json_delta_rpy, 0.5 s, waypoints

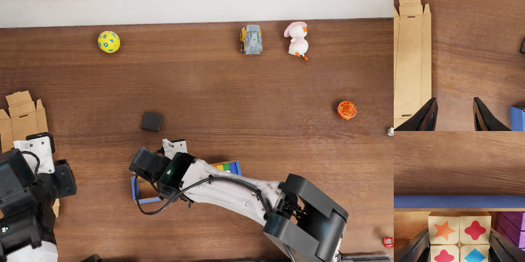R 230 64 50, 24 1 -97, 13 -99 2, 50. L 238 324 188, 63 12 -76, 19 -98 0, 36. Camera 33 30 896, 37 -1 -93, -3 -100 0

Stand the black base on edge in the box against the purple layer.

{"right": {"position": {"x": 0.7, "y": 0.0, "z": 5.2}, "rotation": {"roll": 0.0, "pitch": -0.1, "yaw": 0.0}, "grip": 0.68}, "left": {"position": {"x": -0.1, "y": -0.1, "z": -0.1}}}
